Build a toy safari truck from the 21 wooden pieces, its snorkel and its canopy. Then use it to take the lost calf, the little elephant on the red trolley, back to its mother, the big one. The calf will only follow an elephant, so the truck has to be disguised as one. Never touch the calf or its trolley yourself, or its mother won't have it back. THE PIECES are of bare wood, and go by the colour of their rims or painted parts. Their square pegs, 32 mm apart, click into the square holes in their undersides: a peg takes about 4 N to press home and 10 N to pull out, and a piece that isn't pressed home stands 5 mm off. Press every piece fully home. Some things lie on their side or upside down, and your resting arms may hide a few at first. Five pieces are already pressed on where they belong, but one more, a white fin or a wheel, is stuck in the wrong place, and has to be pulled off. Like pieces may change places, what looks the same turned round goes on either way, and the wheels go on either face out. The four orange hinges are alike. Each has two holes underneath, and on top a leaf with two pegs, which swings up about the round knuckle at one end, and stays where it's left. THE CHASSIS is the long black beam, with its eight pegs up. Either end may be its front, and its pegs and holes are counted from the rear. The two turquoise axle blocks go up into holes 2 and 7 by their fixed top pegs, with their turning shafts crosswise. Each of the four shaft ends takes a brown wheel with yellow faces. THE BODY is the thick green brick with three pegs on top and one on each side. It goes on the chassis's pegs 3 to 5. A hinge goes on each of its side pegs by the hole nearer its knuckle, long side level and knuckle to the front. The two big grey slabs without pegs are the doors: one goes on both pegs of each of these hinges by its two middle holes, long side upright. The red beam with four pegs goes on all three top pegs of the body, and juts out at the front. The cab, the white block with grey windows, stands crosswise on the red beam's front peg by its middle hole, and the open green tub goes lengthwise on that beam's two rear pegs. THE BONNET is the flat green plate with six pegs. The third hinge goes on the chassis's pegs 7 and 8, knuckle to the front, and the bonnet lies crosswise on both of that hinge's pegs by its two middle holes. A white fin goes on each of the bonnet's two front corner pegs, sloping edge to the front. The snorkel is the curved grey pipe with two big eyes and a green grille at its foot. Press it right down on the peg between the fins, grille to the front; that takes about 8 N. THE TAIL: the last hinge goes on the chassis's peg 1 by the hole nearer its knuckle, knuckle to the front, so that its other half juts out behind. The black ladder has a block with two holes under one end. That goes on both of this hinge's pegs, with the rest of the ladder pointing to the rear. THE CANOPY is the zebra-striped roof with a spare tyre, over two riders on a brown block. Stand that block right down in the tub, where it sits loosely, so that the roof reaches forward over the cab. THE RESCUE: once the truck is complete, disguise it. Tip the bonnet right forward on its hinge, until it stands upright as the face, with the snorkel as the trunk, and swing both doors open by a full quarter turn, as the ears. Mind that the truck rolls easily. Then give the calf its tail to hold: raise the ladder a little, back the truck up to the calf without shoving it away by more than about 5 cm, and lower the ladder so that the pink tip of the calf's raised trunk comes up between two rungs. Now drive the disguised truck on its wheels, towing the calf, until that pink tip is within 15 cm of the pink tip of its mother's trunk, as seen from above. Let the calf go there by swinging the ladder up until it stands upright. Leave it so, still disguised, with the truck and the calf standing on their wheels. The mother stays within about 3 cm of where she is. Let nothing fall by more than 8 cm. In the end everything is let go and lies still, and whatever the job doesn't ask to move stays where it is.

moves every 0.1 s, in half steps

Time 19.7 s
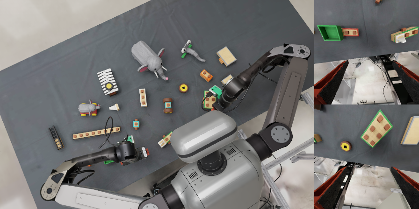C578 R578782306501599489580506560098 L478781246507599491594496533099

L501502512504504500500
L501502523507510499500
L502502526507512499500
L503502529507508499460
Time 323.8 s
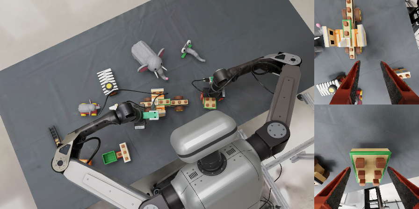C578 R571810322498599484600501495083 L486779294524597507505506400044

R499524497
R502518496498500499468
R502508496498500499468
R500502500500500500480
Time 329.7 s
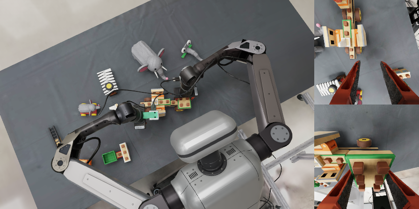C578 R534789317500599484600501506063 L486779294524597507505506400044

R501506503
R501506503
R501504503
R501504503
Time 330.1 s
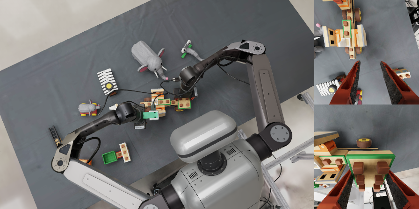C578 R534790317500599484600501506063 L486779294524597507505506400044

R501504503
R504506502
R503504504
R503504504
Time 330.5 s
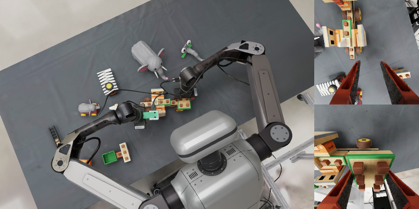C578 R534791317500599484600501506063 L486779294524597507505506400044

R503504504
hold
hold
R501498503
R502498505
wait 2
R501500503
R501502503
R502504501
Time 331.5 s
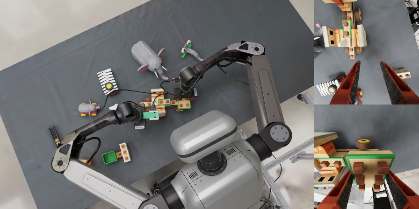C578 R534792318500599484600501505063 L486779294524597507505506400044

R502506501
R504506502
R503506504
R501506503
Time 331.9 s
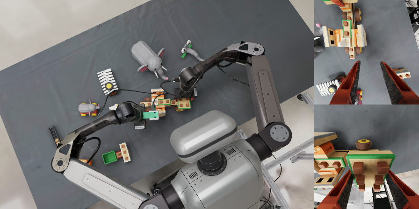C578 R534793318500599484600501506063 L486779294524597507505506400044

R502506501
R502506501
R502506501
hold
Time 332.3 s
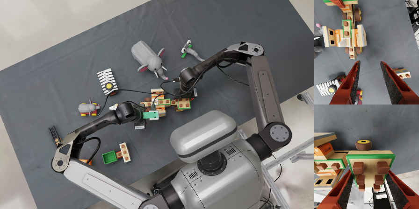C578 R534794318500599484600501506063 L486779294524597507505506400044

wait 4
R500502500
R500504500
R502504501
R502504501
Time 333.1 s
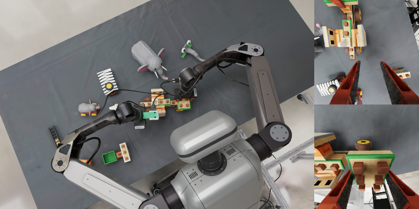C578 R534795318500599484600501506063 L486779294524597507505506400044

R500504500
R500506500
R500506500
R500506500
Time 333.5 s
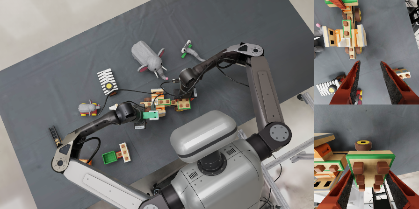C578 R534796318500599484600501506063 L486779294524597507505506400044

R500506500
hold
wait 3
R500504500
R502508501
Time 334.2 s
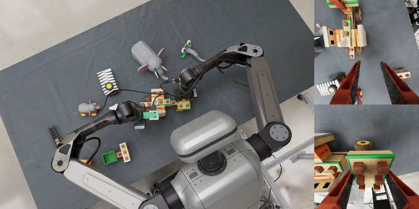C578 R534797318500599484600501506063 L486779294524597507505506400044

R502512501
R502512501498502499490
R502514501
R504516502
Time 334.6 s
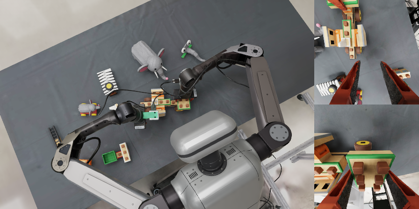C578 R534797318500599483600501506063 L486779294524597507505506400044

R504518500
R504520500
R506520501
R506520501
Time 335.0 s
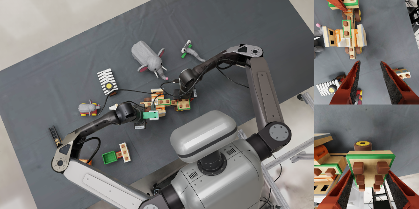C578 R534798318500599484600501506063 L486779294524597507505506400044

R507518499497504496490
R507518499
R507518499
R503508499500502500490
R498500499499500502490
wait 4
R500502500500500500516 L492502507496504495500
R500502500500500500516 L483506514495506488500
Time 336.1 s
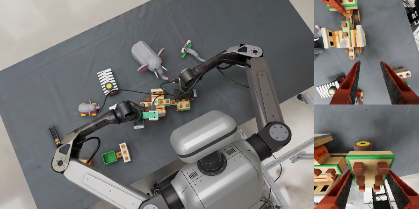C578 R534798318500599484600501506071 L486779294527596505502504400044

R501500498500500500512 L482508517495500488500
R500492500 L478508515496496491500
R500484500 L481508519496498491500
R499478502 L478510520497496489500
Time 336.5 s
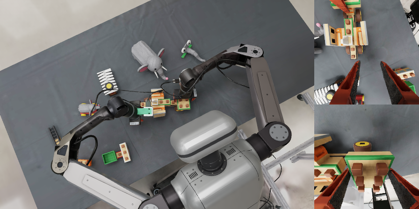C578 R534798318500599483600501506077 L482781298534594502502501400044

R498474504 L478512520497496489500
R498474504 L476510519498496492500
R499480502 L484506512498496495500
R499480502 L488506514499496493500
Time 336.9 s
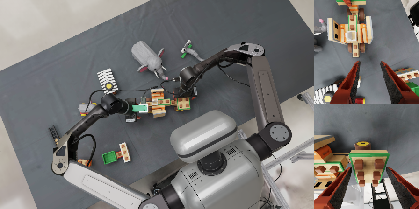C578 R534795319500599483600501506077 L479783301539592502504500400044

R499478502502496501500 L484510517500498491500
R497474501503494504500 L480514521498496490500
R499474502503494504500 L480514521498494490500
R499474502501494503500 L480514521498494490500
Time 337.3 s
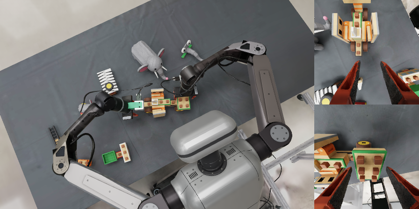C578 R534792320499599484600502509077 L475785304545589502506499400044

R499474502501494503500 L481512522500496491500
R497478501 L486510517499498493500
R497480501503492504460 L490512515499498493500
R496480500504488505460 L492516519500498491500
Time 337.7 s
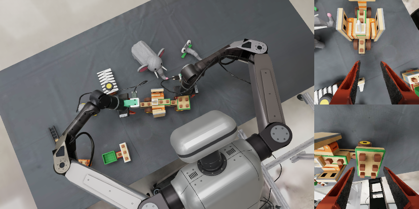C578 R534789320498599485599504513055 L472788307550587503508499400044

R494480499506486506460 L491518520501496489500
R494480499505484507479 L490518522501496489500
R494480499505484507491 L489520521501498489500
R496484500504490505500 L494514515502498492500
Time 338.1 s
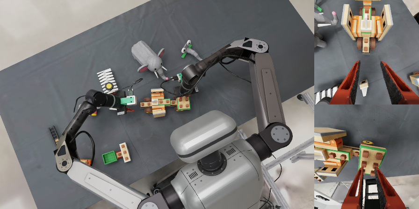C578 R533787320496599487597507523024 L470792311555583504509499400044

R493482501506488506500 L502516513502500492500
R489480499507482508500 L508520511503502490500
R488478498507480508500 L509526514501500489500
R488480498505482507500 L509524512501500489500
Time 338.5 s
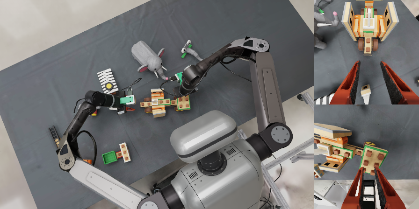C578 R532784320492599490594510533024 L471796313561579505508500400044

R485478499507478508500 L513522509501500494500
R481476497510474510500 L518522505
R482476495509476509500 L519518503
R479476493509472509500 L512510504
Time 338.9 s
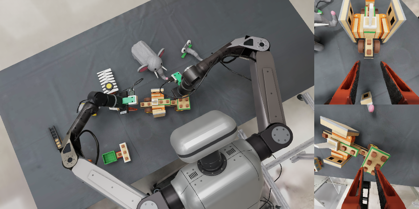C578 R529781321488599494586514549024 L474799314563578505508500400044

R475474496510468510500 L505502503
R479478493509476509500
R477480492509476509500
R475480491510470507500
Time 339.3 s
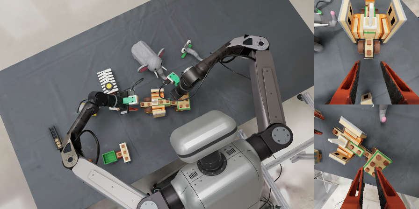C578 R526779321483599496577515562024 L474799314563578505508500400044

R479482493508476506500
R477482492508476506500
R474480493510472507500
R475482491508476506500
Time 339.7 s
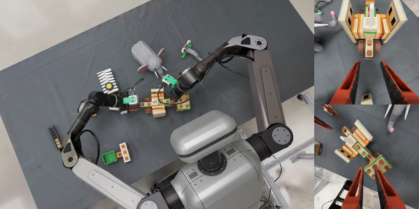C578 R522776320479598499562514577024 L474799314563578505508500400044

R475484491510476507500
R471484491511470508500
R475486491508476506500
R475486491508476506500
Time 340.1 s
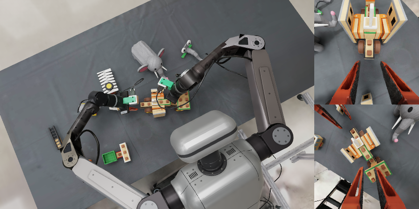C578 R517774319474597500546512588024 L474800314563578505508500400044

R472488494511470506500
R474488493509478505500
R472490492509478505500
R468492492511470506500
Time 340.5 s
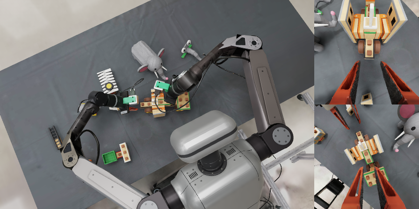C578 R514773318472596501532508595024 L474800314563578505508500400044

R472494492506476506500
R475496491506480506500
R476500494507478504500
R475502491505478503500
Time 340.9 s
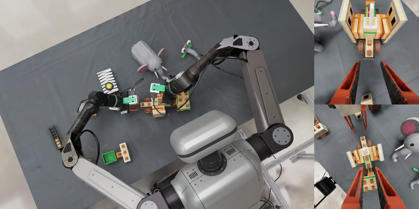C578 R508773318467594502513503599024 L474800314563578505508500400044

R481502490504484502500
R485506490502486501500
R487510491502486501500
R486512492502488501500
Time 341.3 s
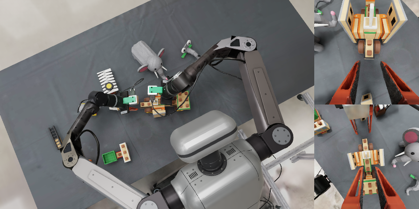C578 R505774318466594501503500600024 L474800314563578505508500400044

R489512492502490501500
R489510492502490501500
R491508491500490500500
R491506491500492500500
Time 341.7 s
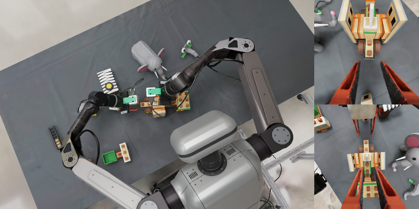C578 R504776317465594500497499600024 L474800314563578505508500400044

R493504492
R495506493
R494506494500496500500
R496506495
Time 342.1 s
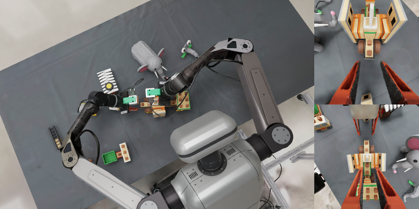C578 R503777317465594500495498600024 L474800314563578505508500400044

R497506494
R497506494
R497506494
R497504494
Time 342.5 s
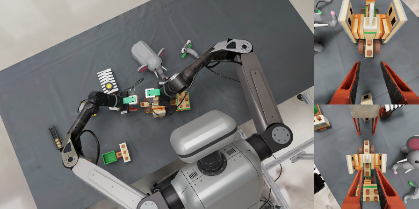C578 R503778317465594499494498600024 L474800314563578505508500400044

R497504494
R496504495
R496504495
R497504494
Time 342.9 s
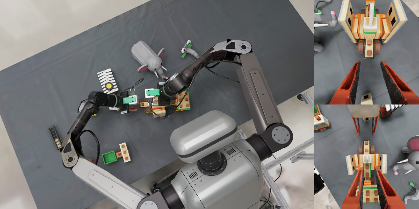C578 R502779317465594499494499600024 L474800314563578505508500400044

R497504494
R497506494
R496506495
R497504494
